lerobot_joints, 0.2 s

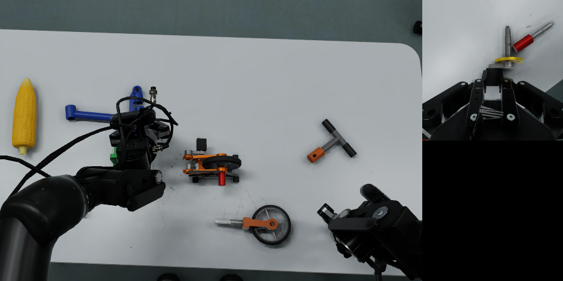R joints 90 -31 -55 104 12 -21 -20, 276 -311 22, 14 -13 -98, -69 -72 -1, 22. L joints -79 -6 46 -55 12 15 30, 518 141 20, 63 11 -77, 17 -99 0, 23. Camera 158 -27 1044, 30 0 -95, 1 -100 0
{"right_j1.pos": 89.7, "right_j2.pos": -31.0, "right_j3.pos": -55.4, "right_j4.pos": 104.2, "right_j5.pos": 12.3, "right_j6.pos": -21.4, "right_j7.pos": -20.0, "right_grip.pos": 25, "left_j1.pos": -78.9, "left_j2.pos": -6.3, "left_j3.pos": 46.3, "left_j4.pos": -55.3, "left_j5.pos": 12.1, "left_j6.pos": 15.4, "left_j7.pos": 29.8, "left_grip.pos": 26}

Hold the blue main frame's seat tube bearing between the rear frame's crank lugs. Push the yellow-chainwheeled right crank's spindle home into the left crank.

{"right_j1.pos": 89.7, "right_j2.pos": -31.0, "right_j3.pos": -55.4, "right_j4.pos": 104.2, "right_j5.pos": 12.3, "right_j6.pos": -21.4, "right_j7.pos": -20.0, "right_grip.pos": 9, "left_j1.pos": -79.4, "left_j2.pos": -5.8, "left_j3.pos": 46.1, "left_j4.pos": -55.7, "left_j5.pos": 12.0, "left_j6.pos": 15.2, "left_j7.pos": 29.9, "left_grip.pos": 9}
